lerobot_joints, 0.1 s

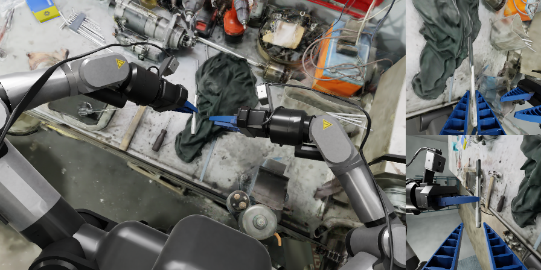R joints -76 -51 60 -82 39 -54 104, 392 80 226, -14 91 -39, 13 -37 -92, 33. L joints 53 134 47 -106 -13 -37 -102, 405 157 191, 23 -64 -73, 25 -69 68, 10. Camera 141 10 996, 25 11 -96, 40 -92 0
{"right_j1.pos": -76.1, "right_j2.pos": -50.6, "right_j3.pos": 60.3, "right_j4.pos": -82.4, "right_j5.pos": 39.4, "right_j6.pos": -53.8, "right_j7.pos": 104.3, "right_grip.pos": 32, "left_j1.pos": 53.1, "left_j2.pos": 133.9, "left_j3.pos": 46.5, "left_j4.pos": -106.1, "left_j5.pos": -13.5, "left_j6.pos": -36.6, "left_j7.pos": -101.7, "left_grip.pos": 10}

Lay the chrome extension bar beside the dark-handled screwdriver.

{"right_j1.pos": -76.2, "right_j2.pos": -50.8, "right_j3.pos": 60.2, "right_j4.pos": -82.5, "right_j5.pos": 39.3, "right_j6.pos": -53.9, "right_j7.pos": 104.5, "right_grip.pos": 33, "left_j1.pos": 53.1, "left_j2.pos": 133.9, "left_j3.pos": 46.5, "left_j4.pos": -106.1, "left_j5.pos": -13.5, "left_j6.pos": -36.6, "left_j7.pos": -101.7, "left_grip.pos": 0}
